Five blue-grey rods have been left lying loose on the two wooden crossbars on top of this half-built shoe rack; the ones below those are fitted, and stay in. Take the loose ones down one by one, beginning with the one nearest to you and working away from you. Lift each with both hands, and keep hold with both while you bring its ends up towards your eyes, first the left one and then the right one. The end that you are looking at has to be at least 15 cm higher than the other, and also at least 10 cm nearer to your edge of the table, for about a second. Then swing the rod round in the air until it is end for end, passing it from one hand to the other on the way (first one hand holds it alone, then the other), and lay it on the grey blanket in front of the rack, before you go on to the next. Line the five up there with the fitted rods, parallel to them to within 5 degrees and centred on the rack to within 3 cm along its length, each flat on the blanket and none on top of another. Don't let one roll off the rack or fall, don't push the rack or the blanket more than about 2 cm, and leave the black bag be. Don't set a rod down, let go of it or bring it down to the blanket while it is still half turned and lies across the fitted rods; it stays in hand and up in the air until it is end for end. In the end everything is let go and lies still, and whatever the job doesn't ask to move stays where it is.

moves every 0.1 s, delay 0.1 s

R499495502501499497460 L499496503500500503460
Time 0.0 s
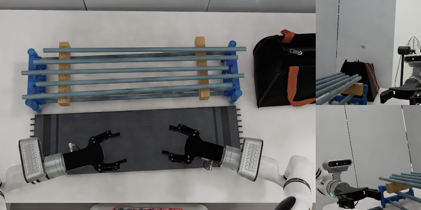C576 R509717280404503528528514595062e570671233 L482713275596500526526494404062e425673227

R499491505501499494460 L498493505500500506460
R493482507503497488470 L497487509501501513470
R492478511504495482489 L495483515501502518490
R492474519507496481500 L494482520502501521500
R494481521505496479500 L492486521501501522500e492499497
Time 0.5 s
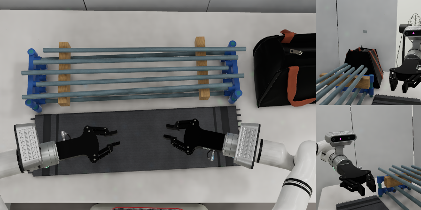C576 R508710286406524523525505597021e561675223 L479707281594521526526500403021e432676221

R495486524505496478500 L491489524502502523500e479496503
R494488525506495477500e516493521 L484492528503501524500
R495493525506494477500e522489527 L485496529502502524500
R498496526507494477500 L486498528502502523500
R498500526506495477500 L486500528502502524500e478486528
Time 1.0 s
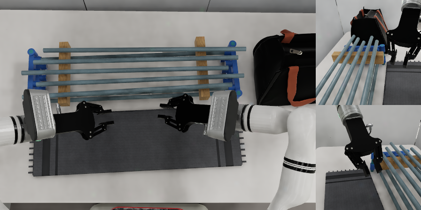C576 R506704297421558519516490598021e565672232 L474703294579557523521512403021e426673228

R496501525506494477500 L486502528502502524500e479483529
R496504524506494477500e505476540 L484505528503501524500
R496507523506495477500e502473539 L486507526502501524500
R500508520505496480500 L490507520502502521500
R499507516504496483500 L492507516502502518500
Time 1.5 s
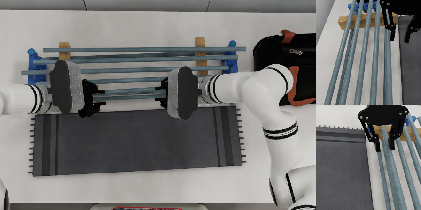C576 R504707309448583518501479598021e567662250 L468706306550583524511521403021e421666242

R499505510503497488500 L494506510501501512500
R499503506502498492500 L497503507501500507500
R501503502501499496500e503493506 L498502503500500504500e496495504
Re505496503 Le495496503
R502499501 L499498502
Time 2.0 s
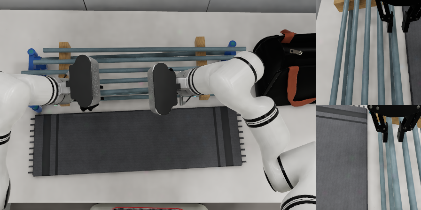C576 R503709312461590519494477597021e563657257 L467709310536590524506524403021e422663248

hold
hold
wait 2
R501505501 L499506501
R501511502 L499512503
R500515502 L498515503
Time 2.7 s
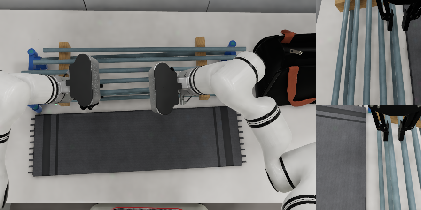C576 R504709313461590520494476597021e564656257 L466709310536590525506524403021e421662248

R499515502 L499515503
R499513502e505498501 L499513502
R499511502e506497502 L500511502
R501506503 L500507501
R500504501 L500505501e494498499
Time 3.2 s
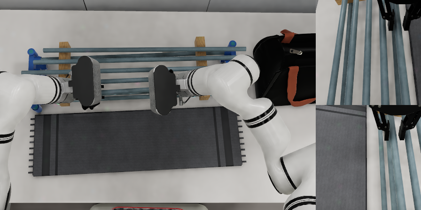C576 R504716314461590520494476597021e565657256 L466716312536590525506524403021e422664246

R500502500500500500479 L499503500500500500479e493498499
R500502499500500500479 L497501501500499500479
R499501499500500500489 L498500500500499500489
R500501500500500500489 L499500500500500500489
R500501500500500500489 L499500500500500500489
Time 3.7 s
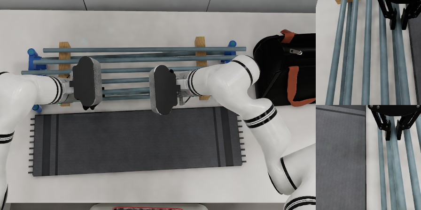C576 R504716314461590520495476597012e566657256 L466717312536590525506524403012e421663247

R500492499 L499491500
R500482499 L499482500
R504466503499497504490e512484512 L503460500500498504490
R507456505499495508490e517481512 L506445499500496508490
R510455508499493513490 L512437499500494514490
R511461507498491516490 L514438497498491518490
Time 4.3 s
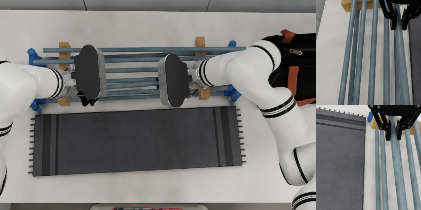C576 R505702315452586516491476597012e570652260 L468700311528593524510522403012e423655256

R510471507496492516490 L515447498499493518490
R507479506496492515490 L513457498499494516490e533447532
R504486503497494510490 L508471498499496510490e518458520
R501488503498497505490 L504478500500498506490
R501494501 L501490500499499503490
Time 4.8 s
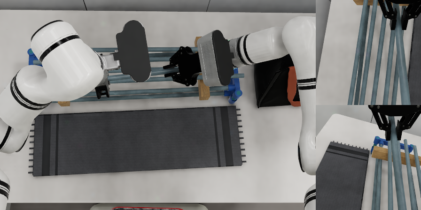C576 R508690317432573505483478596012e575645263 L474679309502597523517523404012e438634273

R501498500 L501496500
hold
hold
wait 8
R502498500501502498490 L499502502501502497490
R503497499502504495490 L499503503502504495490
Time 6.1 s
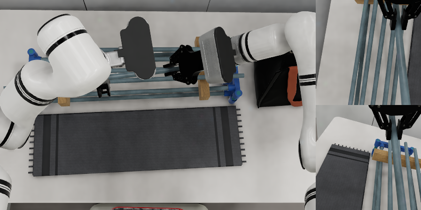C576 R508689317431572504483478596012e574644264 L474677309500597523517522404012e440631274

R504495496503508490490 L497508504502507490490
R505492493503511486490 L496511506503510486490e453514486
R504490492503512483490 L497513508502511483490e448515481
R503488493503512483490 L496512509502512482490
R501487493503512482490 L498513509501512481490
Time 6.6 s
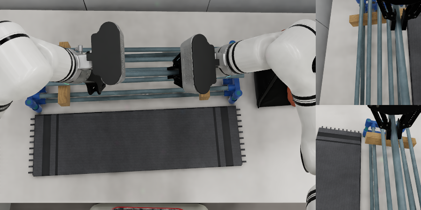C576 R511685314452586518497478597012e574643264 L473681312526593524503524403012e423638268

R500488491502512482490 L500515508499512481490
R499487491500511482490 L501514508498511482490
R497487491499511482490 L502514508497511482490
R496488492499510484490 L502512507497510484490
R495490492498509486490 L503511505496508487490
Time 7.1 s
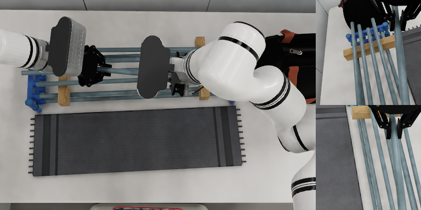C576 R511680311483596524512478597012e562632272 L475686316557581514488525404012e414645261

R496493494498506490490e479472506 L502508504497505492490
R497495497499503494490e491476504 L501505503498503495490
R498496499 L500502502
R498498499 L499502501
L499502501
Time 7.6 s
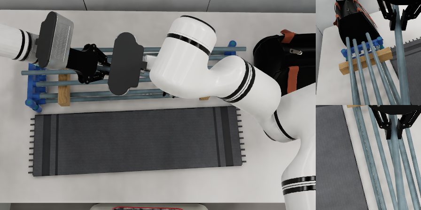C576 R510677309501597523518478596012e552622275 L476689318570572504482523404012e416643263

L499502501
L499502501
L499502501
L499502501
L499502500
L499502501
L499502501
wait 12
L500500500500500500514
L500500500500500500511
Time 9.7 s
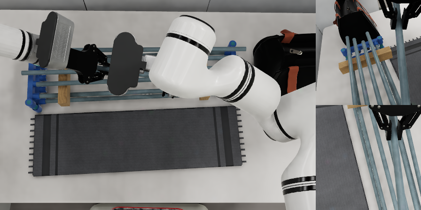C576 R510677308500597522518478596012e552621275 L476690318569572504482523404013e416643263

L500499500500500500509
L502497497
L502498497
L502498498
L498491497500500499506
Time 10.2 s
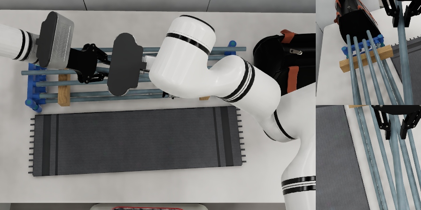C576 R510677308501598522518478596012e552621275 L475690318569572505483523404022e415643263

L494483496500500500506
R500502499499505501490 L487474496496493500500
R499504496498510503490e505494501 L484468495492487500500
R499507493495516505490e506495501 L487476495490485501500
R499507493494519506490 L492486497490484501500
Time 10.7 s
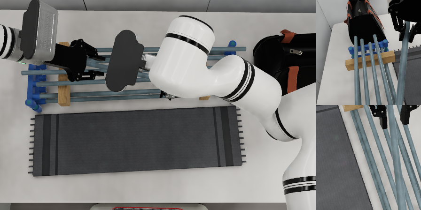C576 R509678307499598520528481594012e553621275 L471679316568573507496514401027e412641262

R497508492494521507490 L497493498490483501500
R495509490494521508490 L498496499489483501500
R495510491494521508490 L502498500489483501500
R495510492495521508490e510508499 L505499501489483501500
R493510492496521509490e513508498 L508501501490484500500
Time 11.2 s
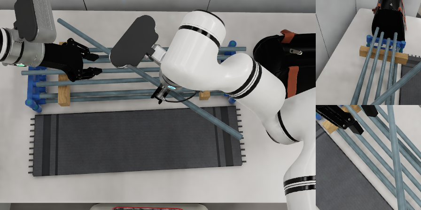C576 R507682303491599512564496577012e555625274 L470675316563576513529493404027e411641261

R493509493497520509490 L510503502490484500500
R492509494497520509490 L512504502489483501500
R490509495498520510490 L514504503489483501500
R489510496499521510490 L516504503490484501500
R489510496499521510490 L516505503489483501500
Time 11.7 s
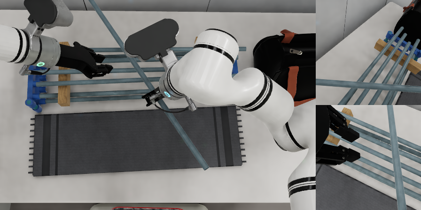C576 R502686300479597515588512547012e560632272 L475677317557580517558475422027e415642263

R488510497500520510490 L517506503489483500500
R488510498501520510490 L516507502489483500500
R487511498502520510490 L516508501489483501500
R487511499502520510490 L516509501489483501500
R486511500503520510490 L516510500489483501500
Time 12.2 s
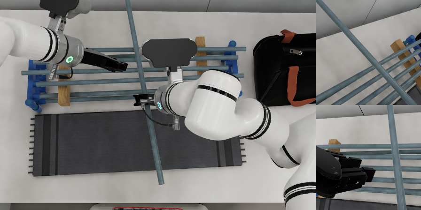C576 R495690300469591528595529511012e561644267 L482681318550585518580462453027e423642266

R486510502504520510490 L516512500488483501500
R487509501503517508490e496515489 L517517499490485500500
R489508502503514506490e497509493 L519521499492488500500
R494504502503507503490 L517522498496494500500
R498502500 L515520498
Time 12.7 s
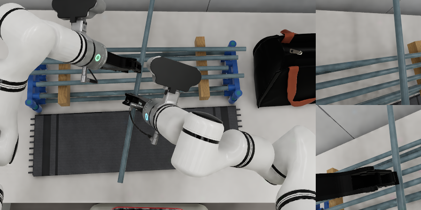C576 R489694302467584543589542485012e559652261 L489689318545588515589458484027e431644267

L509515498
Re507492506 L506510499
Re507492506 L502505500500500500473
R502500501 L501502499500500500473
L500501500500500500485
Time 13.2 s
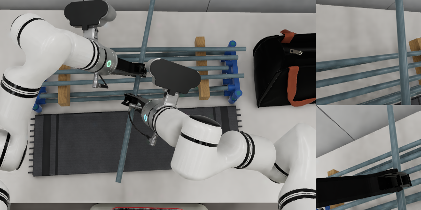C576 R489694302467584544589543484012e560651262 L493694317545588515589457484016e433647266

L501501500500500500489
L501500500500500500489
L501500500500500500489
hold
hold
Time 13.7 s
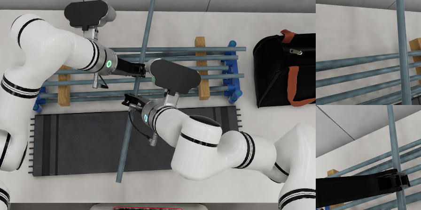C576 R489694302467584544589543484012e560651262 L493694317545588515589457484012e433647266

hold
hold
R500500500500500500514
R500500500500500500508
R500500500500500500506
hold
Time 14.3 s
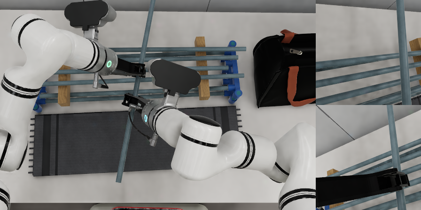C576 R489694302468584544589543484020e561651262 L493695317545588515589458485012e433647266

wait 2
R506493500
R513487499
R528479501501498499500 L499500493500507500490
R540474502501495498500 L498500487500513500490
R542478507503490496500 L494500481499518500490
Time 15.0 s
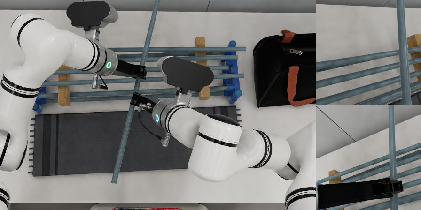C576 R496687301466583543590543488020e566648263 L493695316546588512588457478012e433647266

R537484508505484494500 L492500477499521500490
R532488509506482493500 L492500475500522500490
R529491511506482493500 L493501475500523501490
R525494513506482494500 L492504477500523502490
R523495514506482494500e520495491 L493504479501522503490
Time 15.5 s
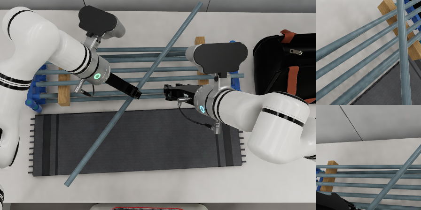C576 R512680304462583540592531522020e583641261 L490695304546588494572458445012e431644267

R518498514505482494500e513496494 L493505482503522504490
R514500514505482494500 L494507484505522505490
R511502514505483494500 L495510488507521505490
R510503514505483494500 L496511490507522505490
R507506512505482494500 L496514493507521504490
